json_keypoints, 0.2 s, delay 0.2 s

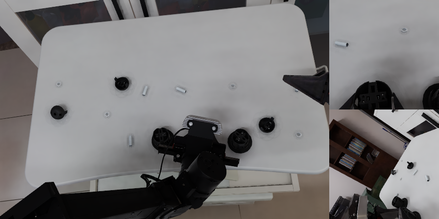R 357 -124 179, 28 96 4, 49 -11 -86, 49. L 300 48 43, 87 -12 -48, -17 -98 -7, 36. Camera 0 11 849, 40 14 -90, 5 -99 -13
{"right": {"points": [324.0, -239.7, 174.9, 340.0, -120.7, 208.9, 374.1, -128.3, 149.3]}, "left": {"points": [195.2, 62.1, 100.2, 294.7, 20.1, 40.8, 304.3, 75.3, 44.6]}}

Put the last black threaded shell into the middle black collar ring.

{"right": {"points": [323.9, -239.4, 174.7, 339.7, -120.4, 208.9, 374.1, -128.0, 149.0]}, "left": {"points": [188.1, 66.7, 85.7, 296.6, 38.2, 42.1, 300.0, 57.9, 42.1]}}
